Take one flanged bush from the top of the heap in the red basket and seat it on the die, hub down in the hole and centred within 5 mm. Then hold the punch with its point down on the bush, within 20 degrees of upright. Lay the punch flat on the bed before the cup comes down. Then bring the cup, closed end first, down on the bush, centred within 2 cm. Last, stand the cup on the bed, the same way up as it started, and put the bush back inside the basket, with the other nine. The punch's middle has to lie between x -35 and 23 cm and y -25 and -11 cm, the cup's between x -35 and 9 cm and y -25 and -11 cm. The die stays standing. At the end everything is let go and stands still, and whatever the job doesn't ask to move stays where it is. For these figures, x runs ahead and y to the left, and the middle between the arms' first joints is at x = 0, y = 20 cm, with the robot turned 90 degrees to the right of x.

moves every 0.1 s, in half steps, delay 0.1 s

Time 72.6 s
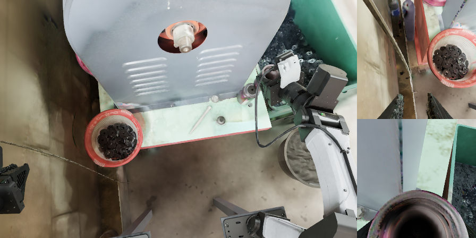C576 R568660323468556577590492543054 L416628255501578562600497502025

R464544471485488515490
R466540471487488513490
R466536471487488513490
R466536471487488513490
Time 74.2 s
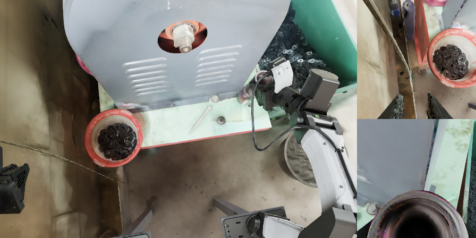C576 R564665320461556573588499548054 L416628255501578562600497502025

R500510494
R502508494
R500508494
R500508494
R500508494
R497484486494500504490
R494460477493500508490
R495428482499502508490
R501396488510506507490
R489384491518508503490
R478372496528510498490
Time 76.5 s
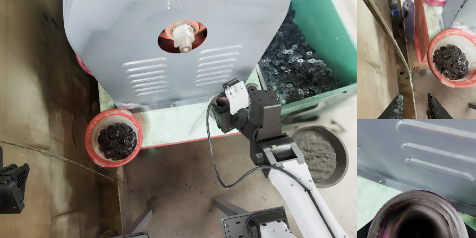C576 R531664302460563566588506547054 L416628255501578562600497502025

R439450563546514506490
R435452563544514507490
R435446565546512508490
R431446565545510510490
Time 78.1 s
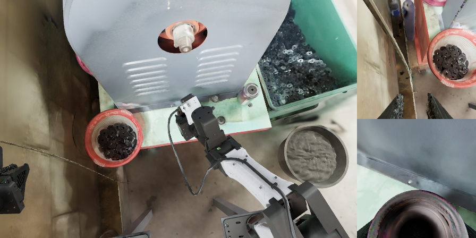C576 R507689302458564564585504552054 L416628255501578562600497502025

R503472538528512504490
R503478534524512502490
R505484533522512500490
R506488531520512500490
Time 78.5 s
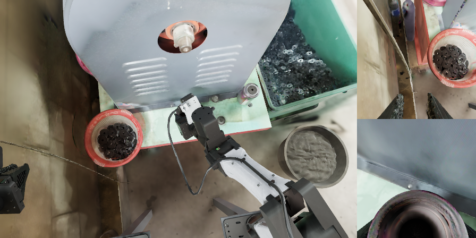C576 R506690303457562566585504552054 L416628255501578562600497502025

R508492527518512499490
R510498525516512497490
R512504521512512495490
R512504521512512495490
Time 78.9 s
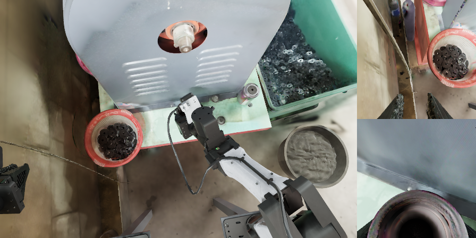C576 R506690304457561566585504552054 L416628255501578562600497502025

R513504519512512495490
R513504519512512495490
R513502519512512495490
R513504517512512495490
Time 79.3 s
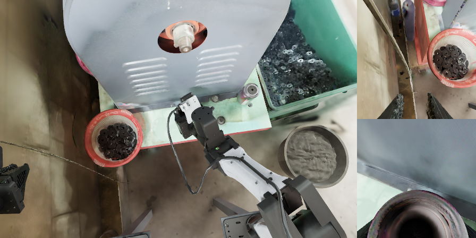C576 R506690304457561567585504552054 L416628255501578562600497502025

R513504517510510495490
R515502515510510495490
R515502513506508494490
R513502509504508496490
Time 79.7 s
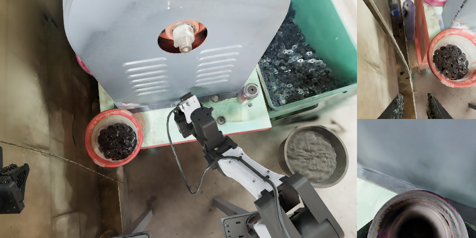C576 R506690305458559569586502551054 L416628255501578562600497502025

R511502507502506496490
R510502505
R508502501
R504502500
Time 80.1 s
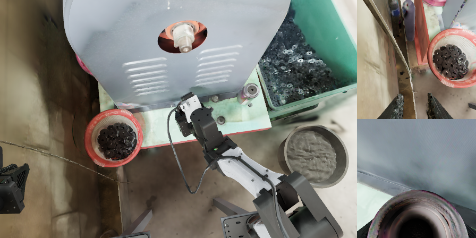C576 R507690306461558572588500548054 L416628255501578562600497502025

hold
hold
R500502498500500500526
R500502498500500500526
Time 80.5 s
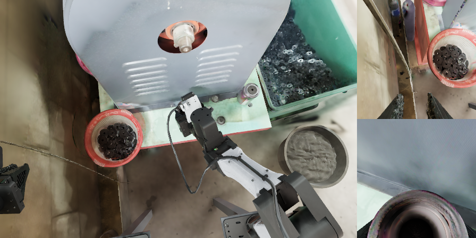C576 R507690306461558572588500548055 L416628255501578562600497502025

R500502498500500500523
R503510492494498498500
R503514490492498497500
R501514488492498497500
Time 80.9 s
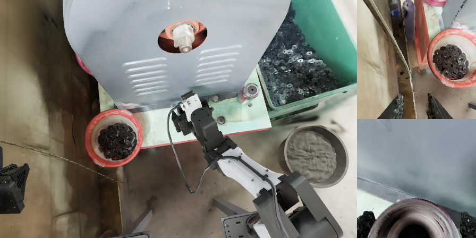C576 R507688307461555574588499547079 L416628255501578562600497502025

R513508465485496493500
R528502444479498488500
R536466431481496488500
R532432430487494493500
R536414447494496498500
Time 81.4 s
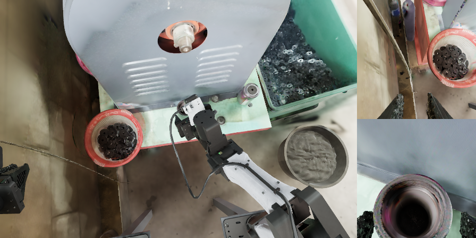C576 R510685302463560571588499547079 L416628255501578562600497502025

R545418457494496500500
R562450483492500497500
R574470506488506495500
R575480522488508495500
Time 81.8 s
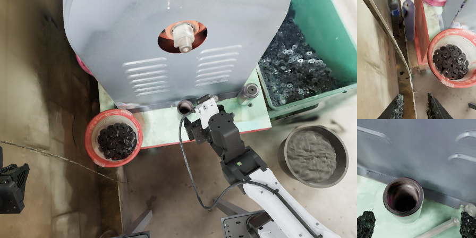C576 R518672298464559573590499545079 L416628255501578562600497502025

R549478518492502497500
R544468522498502500500
R548466526500502500500
R561460537500506500500
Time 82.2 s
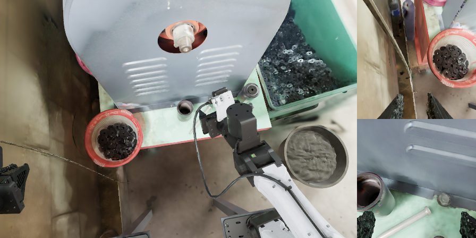C576 R529672302471563572593499538079 L416628255501578562600497502025

R548460532502504502500
R546468532500504502500
R552482532498504500500
R565488539498508500500
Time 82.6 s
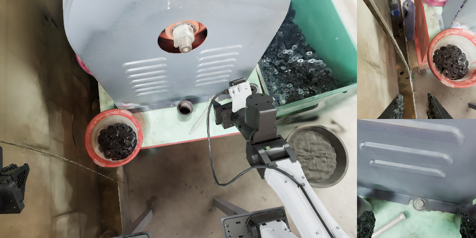C576 R540667307477561576595499530079 L416628255501578562600497502025

R548490532
R542496529498504500476
R540496531498504500476
R544498533498504500487
